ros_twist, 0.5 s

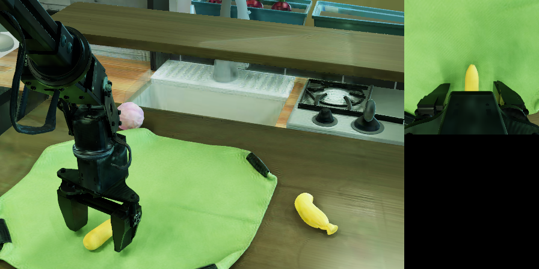R 270 62 19, 0 0 -100, -20 -98 0, 54. Camera -151 -199 404, 82 29 -49, 34 -94 0

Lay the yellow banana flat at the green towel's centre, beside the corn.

twist: {linear: {x: 0.021, y: -0.044, z: 0.098}, angular: {x: 0.00, y: 0.01, z: 0.29}}
gripper: {position: 0.056}
